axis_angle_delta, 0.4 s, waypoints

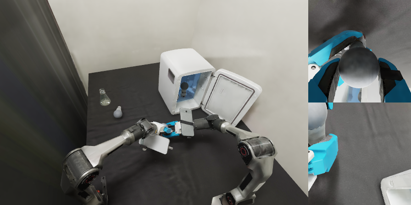R 371 -18 72, 23 78 -58, 94 -2 35, 35. L 356 -6 135, 47 -33 -82, 48 87 -7, 57. Camera -130 76 869, 68 -3 -73, -2 -100 3

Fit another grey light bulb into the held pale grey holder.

right position: -0.1 0.1 0.2; rotation: 0.82 0.21 0.53 0.9; gripper: 0.0
left position: -0.1 0.0 0.1; rotation: 0.36 -0.34 -0.87 25.5; gripper: 4.7
